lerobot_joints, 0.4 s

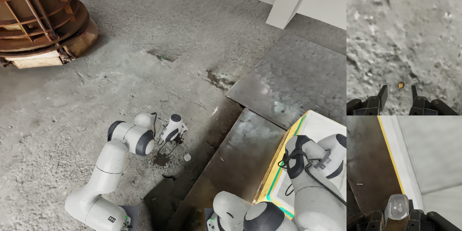R joints -29 -32 -24 -149 -9 118 6, 235 -603 403, 5 5 -100, -78 -62 -7, 34. L joints -22 54 -9 -100 13 151 -24, 544 -20 22, -1 -1 -100, -26 -97 1, 41. Camera -111 -2 1353, 57 0 -82, 2 -100 2
{"right_j1.pos": -28.6, "right_j2.pos": -31.8, "right_j3.pos": -24.4, "right_j4.pos": -148.6, "right_j5.pos": -9.3, "right_j6.pos": 117.9, "right_j7.pos": 6.1, "right_grip.pos": 38, "left_j1.pos": -22.2, "left_j2.pos": 53.8, "left_j3.pos": -8.8, "left_j4.pos": -99.8, "left_j5.pos": 13.1, "left_j6.pos": 151.5, "left_j7.pos": -24.1, "left_grip.pos": 47}

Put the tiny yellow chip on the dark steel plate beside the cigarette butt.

{"right_j1.pos": -30.5, "right_j2.pos": -25.5, "right_j3.pos": -25.9, "right_j4.pos": -142.6, "right_j5.pos": -12.3, "right_j6.pos": 118.1, "right_j7.pos": 6.5, "right_grip.pos": 0, "left_j1.pos": -23.2, "left_j2.pos": 54.2, "left_j3.pos": -7.8, "left_j4.pos": -99.3, "left_j5.pos": 14.0, "left_j6.pos": 151.8, "left_j7.pos": -25.4, "left_grip.pos": 48}
